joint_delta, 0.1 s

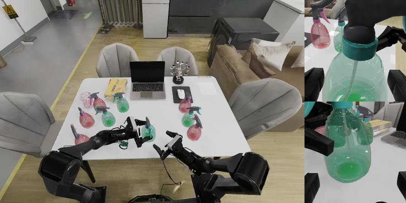R joints 43 78 -9 1 -59 1, 228 -69 154, 71 68 -19, 69 -72 2, 89. L joints -23 94 -42 74 -50 -46, 273 8 183, 29 -92 -28, -96 -29 -5, 75. Camera -115 0 864, 66 -3 -75, -5 -100 0

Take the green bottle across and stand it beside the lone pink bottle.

R484486473460561519501 L489503492484519493473
